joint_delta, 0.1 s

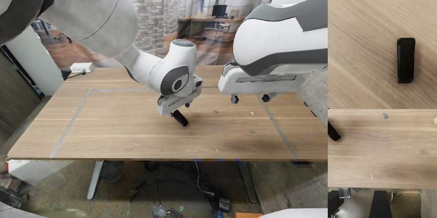R joints 1 -39 0 -158 -1 120 45, 332 -246 309, 2 -1 -100, 2 -100 2, 78. L joints -11 17 -22 -129 11 144 -33, 449 -54 145, 0 0 -100, 60 -80 0, 78. Camera 2 -8 621, 69 3 -73, 1 -100 -4

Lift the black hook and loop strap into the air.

R500500500500500500500501 L456603531582545514442500
